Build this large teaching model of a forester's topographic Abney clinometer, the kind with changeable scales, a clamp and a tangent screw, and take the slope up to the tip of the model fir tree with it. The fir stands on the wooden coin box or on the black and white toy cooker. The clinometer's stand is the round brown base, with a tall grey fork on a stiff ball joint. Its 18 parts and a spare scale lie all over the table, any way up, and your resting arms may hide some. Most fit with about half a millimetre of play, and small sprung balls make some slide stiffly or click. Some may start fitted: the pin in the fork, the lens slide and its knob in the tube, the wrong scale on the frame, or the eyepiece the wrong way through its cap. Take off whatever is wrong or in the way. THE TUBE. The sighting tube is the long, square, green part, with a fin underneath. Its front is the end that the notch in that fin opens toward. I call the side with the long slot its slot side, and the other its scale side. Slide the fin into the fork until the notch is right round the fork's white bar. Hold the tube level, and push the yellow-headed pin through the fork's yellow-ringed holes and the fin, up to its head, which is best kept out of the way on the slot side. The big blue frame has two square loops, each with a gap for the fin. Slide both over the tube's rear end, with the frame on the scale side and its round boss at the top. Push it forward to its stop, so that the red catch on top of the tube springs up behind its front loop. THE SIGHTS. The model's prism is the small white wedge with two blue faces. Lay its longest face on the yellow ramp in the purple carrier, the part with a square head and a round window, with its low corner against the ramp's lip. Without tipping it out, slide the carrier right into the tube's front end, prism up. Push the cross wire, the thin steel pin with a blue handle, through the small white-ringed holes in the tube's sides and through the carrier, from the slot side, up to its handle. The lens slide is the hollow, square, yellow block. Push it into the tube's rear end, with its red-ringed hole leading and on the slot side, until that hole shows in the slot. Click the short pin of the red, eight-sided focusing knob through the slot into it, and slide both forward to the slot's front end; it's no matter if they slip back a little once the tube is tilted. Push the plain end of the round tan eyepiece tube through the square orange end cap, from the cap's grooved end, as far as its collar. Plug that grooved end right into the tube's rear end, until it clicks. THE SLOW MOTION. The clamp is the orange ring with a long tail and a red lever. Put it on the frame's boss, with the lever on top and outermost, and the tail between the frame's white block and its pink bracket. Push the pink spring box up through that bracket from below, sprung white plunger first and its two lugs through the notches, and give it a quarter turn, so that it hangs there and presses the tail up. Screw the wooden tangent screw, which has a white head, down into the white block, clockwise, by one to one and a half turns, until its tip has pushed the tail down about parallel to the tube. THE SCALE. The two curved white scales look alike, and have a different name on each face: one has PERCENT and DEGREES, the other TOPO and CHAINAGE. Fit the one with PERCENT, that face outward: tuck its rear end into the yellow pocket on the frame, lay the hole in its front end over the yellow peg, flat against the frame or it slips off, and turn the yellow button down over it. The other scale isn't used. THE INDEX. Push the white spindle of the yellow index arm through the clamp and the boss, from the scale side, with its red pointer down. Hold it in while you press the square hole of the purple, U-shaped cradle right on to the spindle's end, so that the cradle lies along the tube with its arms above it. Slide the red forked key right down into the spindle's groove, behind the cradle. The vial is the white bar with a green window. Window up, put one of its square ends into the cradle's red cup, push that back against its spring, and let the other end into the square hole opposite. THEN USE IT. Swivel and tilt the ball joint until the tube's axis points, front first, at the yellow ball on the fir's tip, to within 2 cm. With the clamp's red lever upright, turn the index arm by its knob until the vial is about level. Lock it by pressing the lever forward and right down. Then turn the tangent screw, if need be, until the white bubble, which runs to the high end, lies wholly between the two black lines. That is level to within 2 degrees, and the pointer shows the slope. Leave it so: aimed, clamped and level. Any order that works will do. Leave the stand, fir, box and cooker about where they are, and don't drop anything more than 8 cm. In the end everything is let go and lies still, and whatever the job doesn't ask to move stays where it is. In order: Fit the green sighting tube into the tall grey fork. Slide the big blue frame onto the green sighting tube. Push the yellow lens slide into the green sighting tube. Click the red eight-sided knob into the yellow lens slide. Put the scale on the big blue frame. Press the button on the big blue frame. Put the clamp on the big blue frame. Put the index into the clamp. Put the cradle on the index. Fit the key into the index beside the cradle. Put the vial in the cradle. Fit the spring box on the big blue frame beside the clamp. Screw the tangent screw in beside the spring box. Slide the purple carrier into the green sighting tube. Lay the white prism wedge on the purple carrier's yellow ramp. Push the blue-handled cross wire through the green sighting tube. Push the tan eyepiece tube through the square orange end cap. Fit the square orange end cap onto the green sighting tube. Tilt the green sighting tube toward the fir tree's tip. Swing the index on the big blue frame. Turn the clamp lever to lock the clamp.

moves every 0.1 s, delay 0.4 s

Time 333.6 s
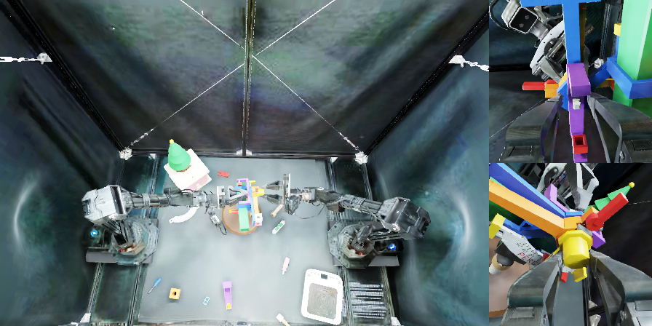C564 R520755346402516509495430571025 L507754342599505509495600499024

L493455513499495502500
L490463534498487503500
L487477555496480506500
L482489568493474508500
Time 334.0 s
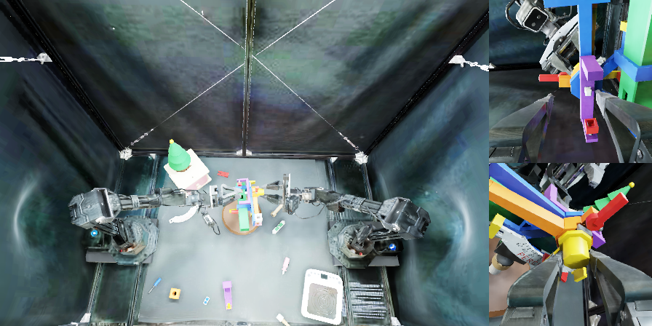C564 R520755346402516509495430571025 L503747341599506509494600499046

L478494571490473508500
L472498568488473509500
L466499566486472509500
L459500561483472510500
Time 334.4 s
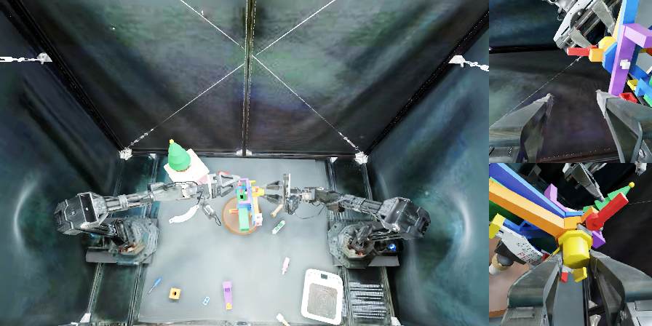C564 R520755346402516509495430571025 L500738355595513527488599493046

L454503556479472510500
L468519547476475513500
L483534540474479516500
L498552529472483519500
